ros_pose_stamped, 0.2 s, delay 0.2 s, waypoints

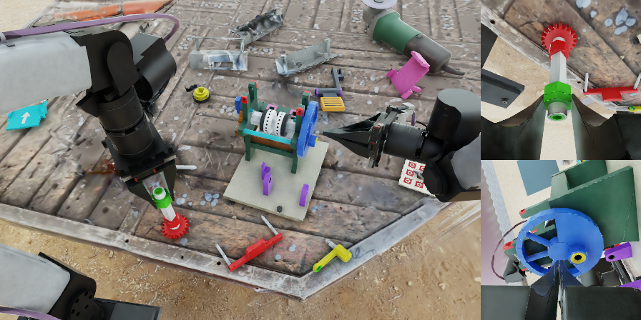R 350 -65 103, 38 92 -11, -37 4 -93, 0. L 183 206 109, -2 -1 -100, 62 -78 -1, 26. Camera -82 1 558, 61 15 -78, 15 -99 -8
right_pose: {position: {x: 0.3498, y: -0.0650, z: 0.1028}, orientation: {x: -0.694, y: 0.273, z: -0.010, w: 0.667}}
right_gripper: {position: 0.0000}
left_pose: {position: {x: 0.1835, y: 0.2064, z: 0.1092}, orientation: {x: 0.944, y: 0.330, z: -0.010, w: 0.000}}
left_gripper: {position: 0.0257}

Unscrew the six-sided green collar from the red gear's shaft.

right_pose: {position: {x: 0.3504, y: -0.0642, z: 0.1027}, orientation: {x: -0.696, y: 0.270, z: -0.008, w: 0.666}}
left_pose: {position: {x: 0.1829, y: 0.2104, z: 0.1092}, orientation: {x: 0.735, y: 0.678, z: -0.010, w: -0.005}}
left_gripper: {position: 0.0000}
